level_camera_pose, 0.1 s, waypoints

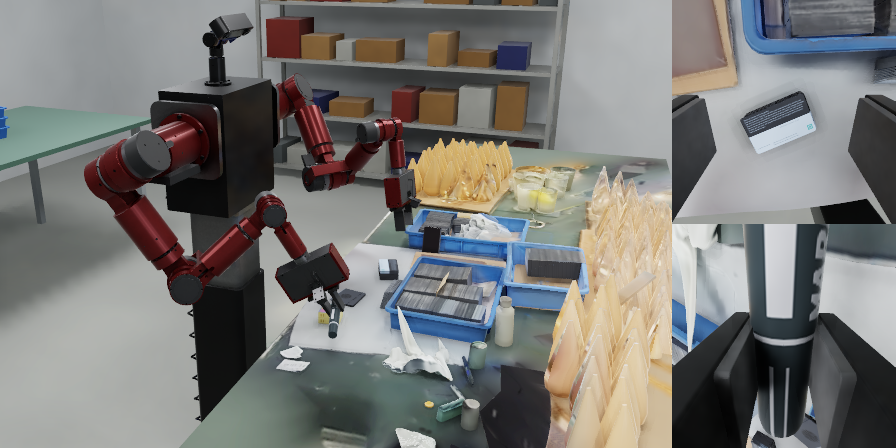R -3 766 1527, 49 87 8, -87 48 12, 20. L 196 705 1936, 12 98 -14, -38 -9 -92, 62. Camera 869, 0 34 94, 100 0 0
R499691632549587508413548512020 L549676734512598486462491408062

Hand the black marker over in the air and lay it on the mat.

R506688655581551529447585498018 L546671725502597475465477409060
